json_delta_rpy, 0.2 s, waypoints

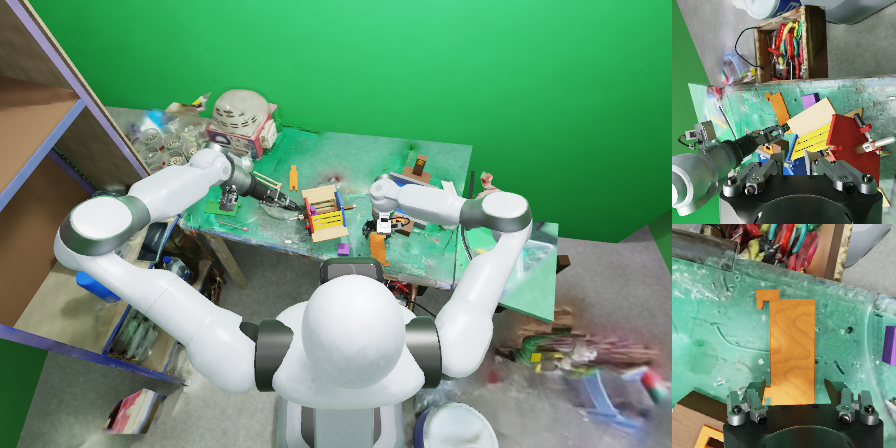R 477 -143 17, 0 0 -100, 0 100 0, 68. L 462 130 259, -1 -69 -72, 33 68 -65, 23. Camera -128 30 1247, 48 -2 -88, -2 -100 1

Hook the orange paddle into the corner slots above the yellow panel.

{"right": {"position": {"x": -1.2, "y": -1.8, "z": -4.2}, "rotation": {"roll": -0.4, "pitch": 0.1, "yaw": -0.1}, "grip": 0.43}, "left": {"position": {"x": -0.2, "y": 0.2, "z": -0.1}}}
